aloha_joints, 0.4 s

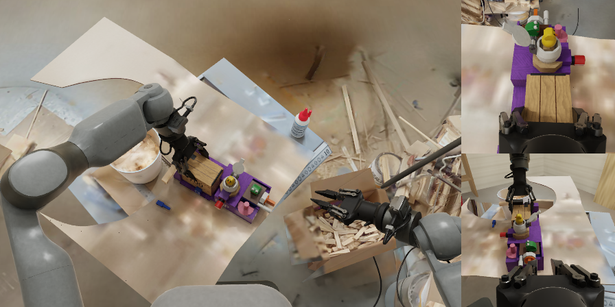R joints 25 -20 -64 116 64 -16 -49, 393 -288 185, 48 69 -54, 82 -58 0, 25. L joints 137 72 -81 -63 -53 -9 68, 524 23 76, -26 -40 -88, -84 54 0, 72. Camera 70 -43 1113, 44 -2 -90, -3 -100 1
[2.393, 1.258, -1.421, -1.093, -0.932, -0.160, 1.195, 0.81, 0.440, -0.355, -1.120, 2.033, 1.111, -0.272, -0.851, 0.28]

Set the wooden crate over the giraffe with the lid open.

[2.392, 1.256, -1.420, -1.098, -0.930, -0.159, 1.189, 1.00, 0.440, -0.355, -1.120, 2.033, 1.111, -0.272, -0.851, 0.28]
